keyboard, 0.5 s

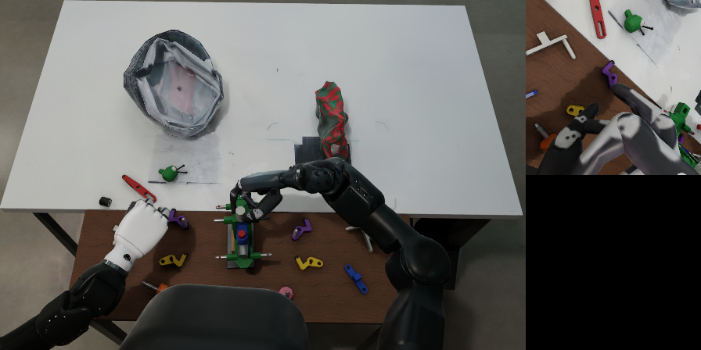R -45 919 415, -65 28 -71, -74 -2 67, 18, tips -74 92 151, -80 133 160, -83 101 130, -110 121 131, -96 103 84. L -231 942 421, 16 89 43, 72 -40 57, 33, tips 65 95 155, 70 149 160, 74 111 130, 101 133 132, 88 112 84. Camera 1102, 1 87 49, 100 -1 0

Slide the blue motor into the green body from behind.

R> f4 s1 x18 L> z6
